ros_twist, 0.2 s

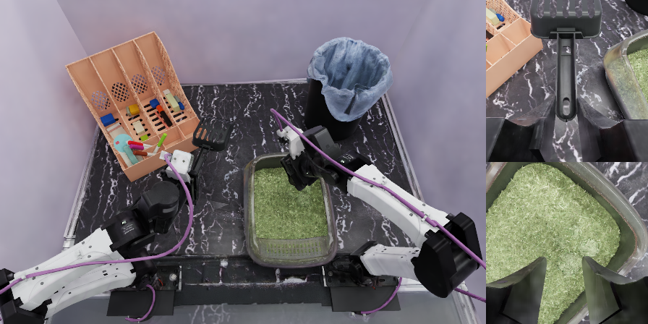R 253 -136 146, 49 38 -78, 63 -77 2, 44. L 218 150 221, 91 -30 -27, -32 -95 -2, 21. Camera -182 6 952, 51 1 -86, -1 -100 -2

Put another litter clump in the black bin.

right_twist: {linear: {x: -0.005, y: 0.002, z: -0.154}, angular: {x: -0.02, y: 0.01, z: 0.00}}
right_gripper: {position: 0.044}
left_twist: {linear: {x: 0.000, y: 0.000, z: 0.000}, angular: {x: 0.00, y: 0.00, z: 0.00}}
left_gripper: {position: 0.000}
